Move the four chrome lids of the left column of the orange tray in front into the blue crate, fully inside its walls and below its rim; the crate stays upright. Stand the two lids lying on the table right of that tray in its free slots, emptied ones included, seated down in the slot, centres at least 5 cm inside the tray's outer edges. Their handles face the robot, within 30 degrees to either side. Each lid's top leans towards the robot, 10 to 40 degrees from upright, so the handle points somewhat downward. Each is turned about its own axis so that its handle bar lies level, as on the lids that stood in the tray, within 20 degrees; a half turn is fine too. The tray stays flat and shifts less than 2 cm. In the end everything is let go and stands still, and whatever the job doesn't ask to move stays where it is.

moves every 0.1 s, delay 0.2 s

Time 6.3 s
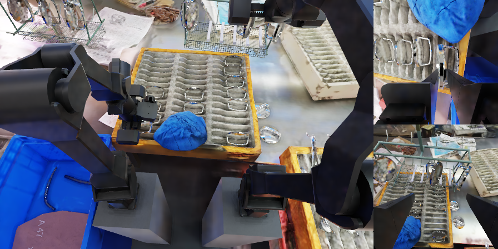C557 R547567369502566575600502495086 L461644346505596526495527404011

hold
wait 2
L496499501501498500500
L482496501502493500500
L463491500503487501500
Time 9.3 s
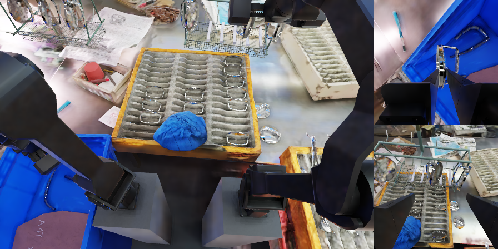C557 R547567369502566575600502495086 L386645315470592524572538442011

L469537420500478499500
L479538418500479499500
L490539417500479499500
L499539420500480499500
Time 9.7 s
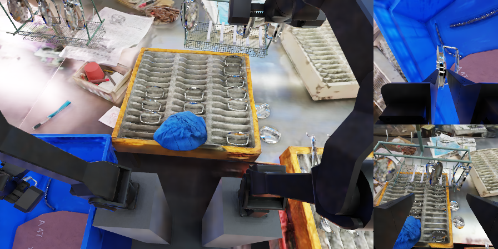C557 R547567369502566575600502495086 L372660285466593514587536466011

L507538426500481500500
L512534435500483500500
L516530446500486500500
L516525457500489499500
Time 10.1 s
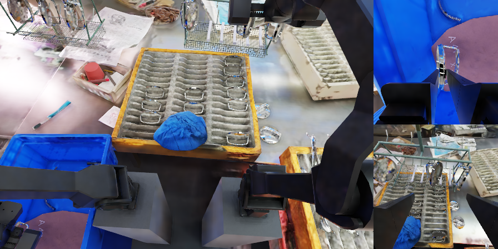C557 R547567369502566575600502495086 L372675256465593505593536491011

L513519469500492499500
L507511482500495500500
L503505493
L501502499
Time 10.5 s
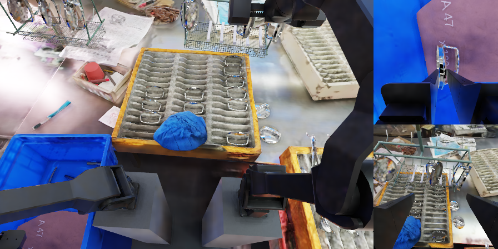C557 R547567369502566575600502495086 L377683243465594501594535502011

hold
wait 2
L500503500
L500506499
L500505499
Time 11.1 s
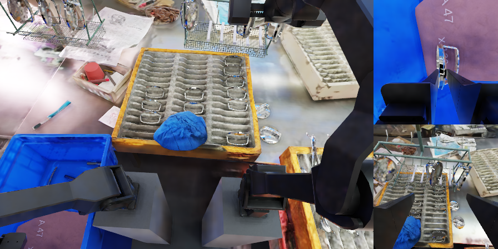C557 R547567369502566575600502495086 L377684243465594501594535502011

L499504499
L500504500
L500503500500500500526
L500501500500500500526
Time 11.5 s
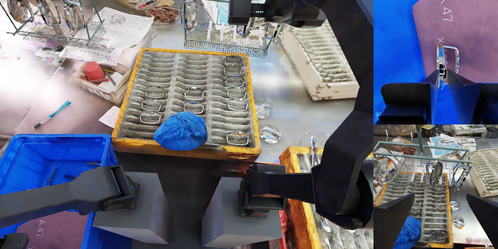C557 R547567369502566575600502495086 L377685243465594501594535502011

L501495501500500500518
L503489501
L504486501
L503486501
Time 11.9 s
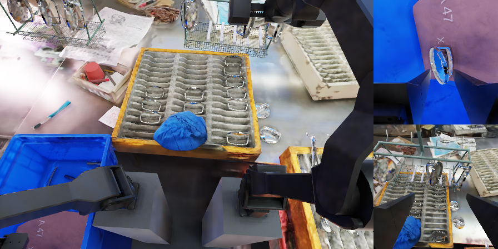C557 R547567369502566575600502495086 L377684243465594501593535502037

L502492500
L501497500
hold
hold
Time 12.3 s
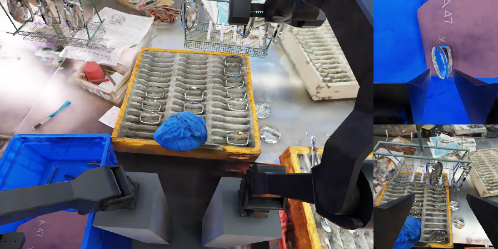C557 R547567369502566575600502495086 L378680243465594500594535502037

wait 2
L499499503500501500500
L496496512500503499500
L491492526501507499500
L488489539501510499500
L487485551501513498500
L489482561500515498500
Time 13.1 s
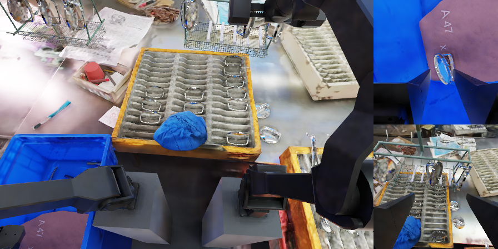C557 R547567369502566575600502495086 L375677251466594504594534494037

L493479570500517498500
L500478576500518497500
L507478580500520497500
L516478582500521497500
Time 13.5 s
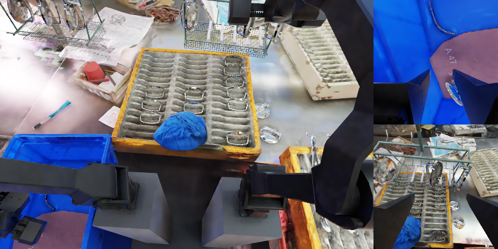C557 R547567369502566575600502495086 L374669278471595512591531473037

L525477580500522497500
L534477576499522497500
L541479569498521497500
L546481561498520497500
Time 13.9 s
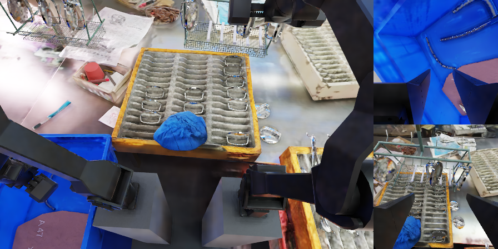C557 R547567369502566575600502495086 L383661305478596518582528449037

L548483552498520498500
L547485542498518498500
L545487533498516499500
L540489526499514499500
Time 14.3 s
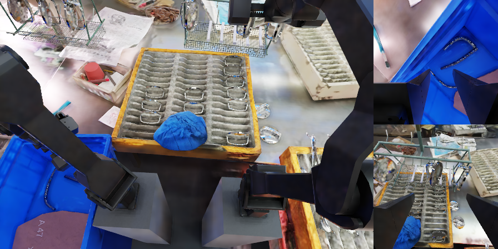C557 R547567369502566575600502495086 L404653329488597521562524425037

L534492518499512499500
L525494512499508499500
L515497506499505500500
L505498502
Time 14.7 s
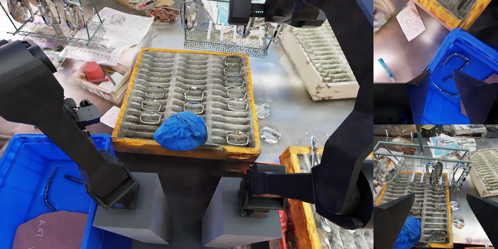C557 R547567369502566575600502495086 L418649337493598521549522416037

hold
hold
hold
hold
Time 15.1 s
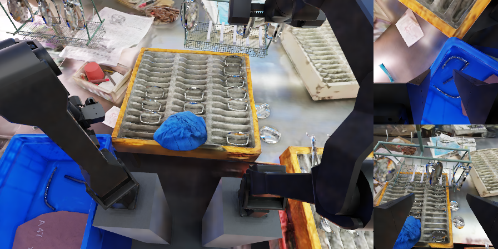C557 R547567369502566575600502495086 L419649337493598520548521415037

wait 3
L503500503
L510500512500504501500
L521500523501510502500
L531500531502515502500
L542501534502518502500
L551500536503520502500
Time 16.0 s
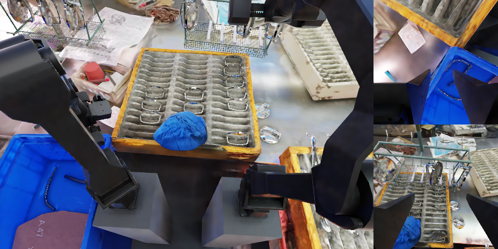C557 R547567369502566575600502495086 L427648344493597523537523410037

L557500534504520502500
L559500529504520502500
L558500522503519501500
L552500515502516501500
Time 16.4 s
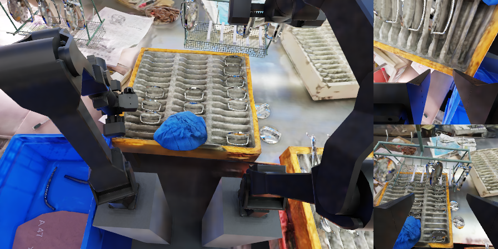C557 R547567369502566575600502495086 L449648356498596529510529405037

L541499510502512501500
L526499505502507500500
L510500501
hold
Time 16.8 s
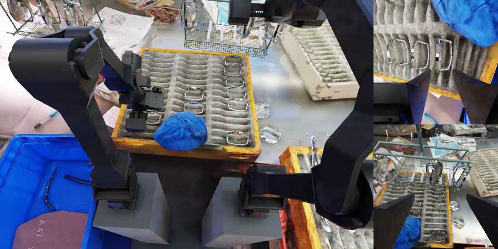C557 R547567369502566575600502495086 L464648360502595531494531405037

hold
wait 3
L500505502499500500495
L500509504499500500495
L501512505498500500500
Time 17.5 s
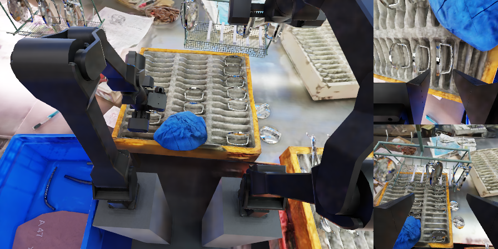C557 R547567369502566575600502495086 L466649360502595531493531405033

L501512506
L501511506498499500500
L500511506
L501512505498500500500
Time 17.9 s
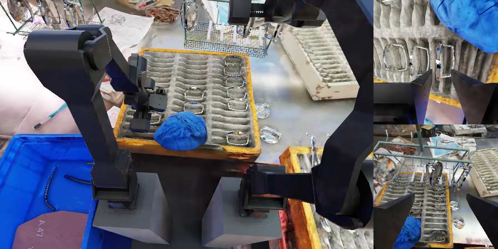C557 R547567369502566575600502495086 L466654362502596529493529405031

L501511505
L500508504
L500505502
L500503500499500500494
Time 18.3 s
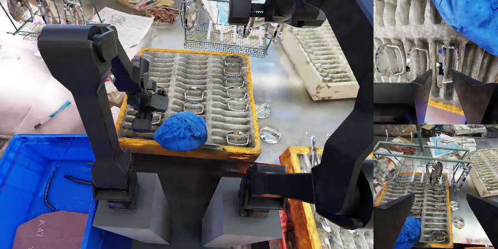C557 R547567369502566575600502495086 L466658364502596528494528404031

L500501500499500500494
L500500501500500500488
L500501500500500500488
L500500500500500500489
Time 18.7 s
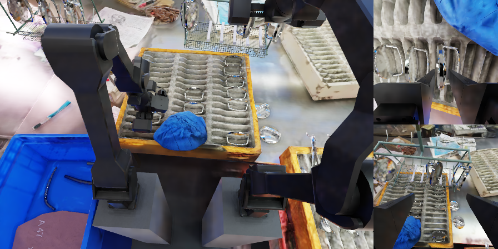C557 R547567369502566575600502495086 L466658364502596527494527404021

L500500500500500500493
L500501499500500500495
L500500500500500500493
L500501499499500500495
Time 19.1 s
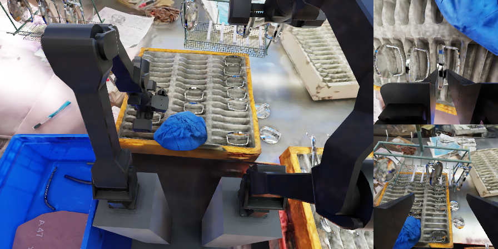C557 R547567369502566575600502495086 L466658364502596527494528404011

L500501499499500500495
L500494499500500500504
L500488498
L500485498
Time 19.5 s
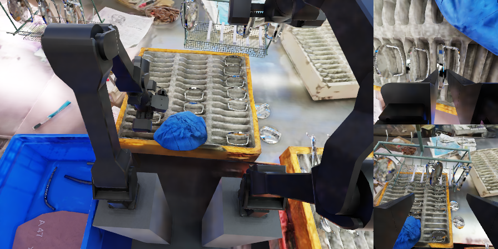C557 R547567369502566575600502495086 L466658364502596527494527404011

L500485498
L500484499
L500484499
L500484499
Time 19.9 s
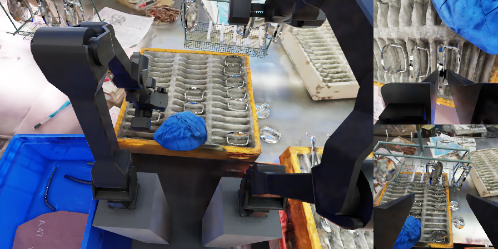C557 R547567369502566575600502495086 L466652362502596527494527404011

L500485499
L500484500
L500484499
L500490500
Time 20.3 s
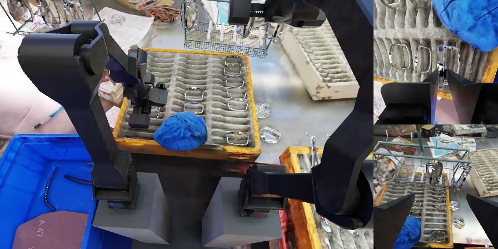C557 R547567369502566575600502495086 L466646362502596527494527404011

L500495502
L500498502
hold
hold
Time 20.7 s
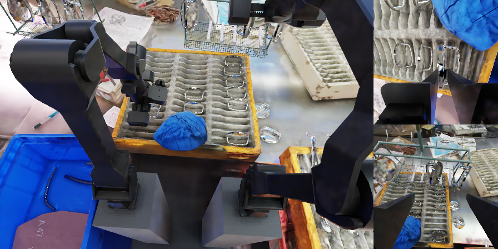C557 R547567369502566575600502495086 L466644361502596527494527404011

L496498500500498500500
L484496497500495500500
L467494491500490500500
L454492484501486500500
L445490476501482500500
L442490468500480500500
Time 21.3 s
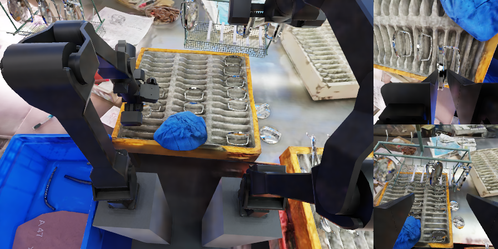C557 R547567369502566575600502495086 L455642359498596527506527404011

L442489462501478500500
L446490457501478500500
L453491454501479499500
L463492455501481499500
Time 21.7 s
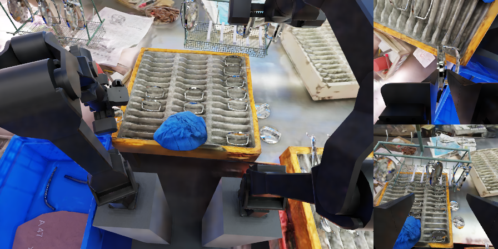C557 R547567369502566575600502495086 L431637346490596527534529410011

L472494461501483500500
L481496470500487500500
L490498481500493500500
L497499492
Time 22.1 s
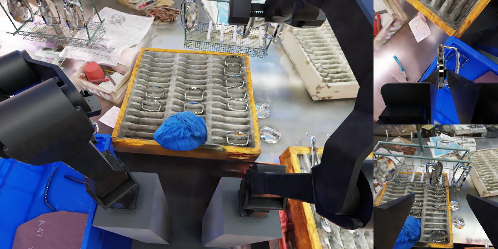C557 R547567369502566575600502495086 L418635332484596525554529421011

hold
hold
hold
hold
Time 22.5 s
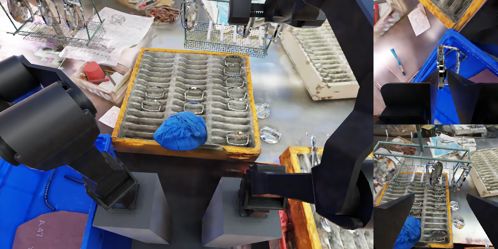C557 R547567369502566575600502495086 L417634330484596525556530422011

L498501499500499500500
L490505496500496500500
L480511491500493500500
L469516485501490501500
L463521478501487501500
L459526468500484501500
L457531458500482501500
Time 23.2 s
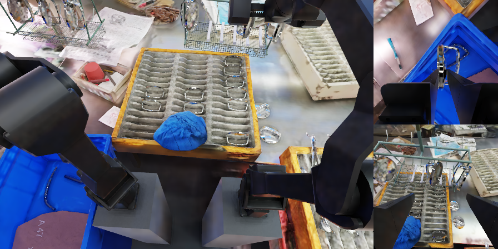C557 R547567369502566575600502495086 L407640325480595523566530431011

L458535449501480501500
L464538441501479501500
L471540435501478501500
L479541431500479501500
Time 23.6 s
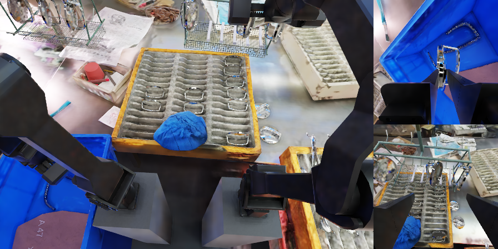C557 R547567369502566575600502495086 L390654307474595518581532451011

L489541429500479501500
L498539430500480502500
L507537436500481502500
L513533444500483501500
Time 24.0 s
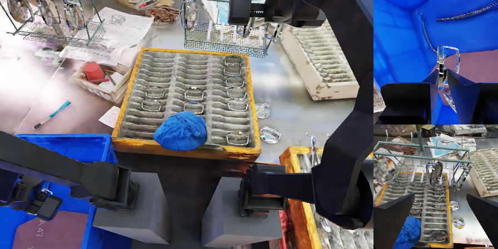C557 R547567369502566575600502495086 L383670280468594510592533478011

L516529452500485501500
L517524462500488501500
L513518474499491501500
L509511485499495500500
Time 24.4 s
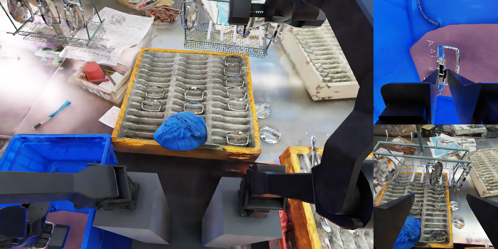C557 R547567369502566575600502495086 L388682260465594502594535498011

L504504495
hold
hold
hold
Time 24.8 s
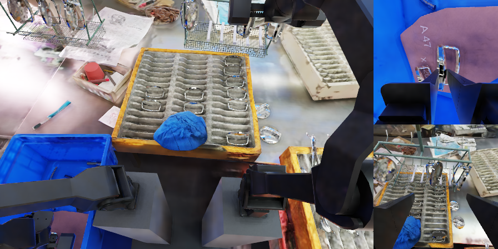C557 R547567369502566575600502495086 L390684257465594500593535501011

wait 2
L500504500
L501507500
L500506499
L500505500
L499504500
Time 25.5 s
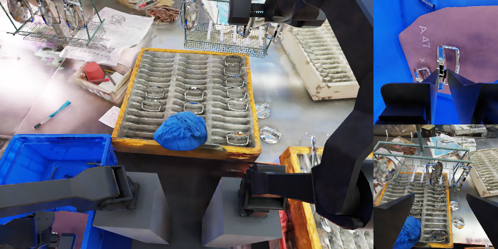C557 R547567369502566575600502495086 L390686257465594500594535501011

L500503500500500500526
L501501500500500500526
L502494500500499500517
L503489500
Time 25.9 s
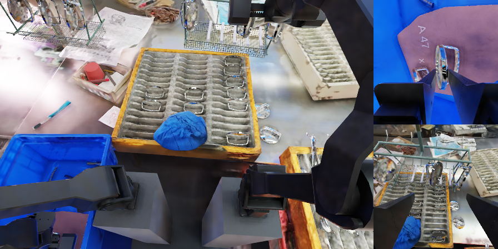C557 R547567369502566575600502495086 L390687257465594500594535501029

L503487500
L503487501
L502492500
L502498500
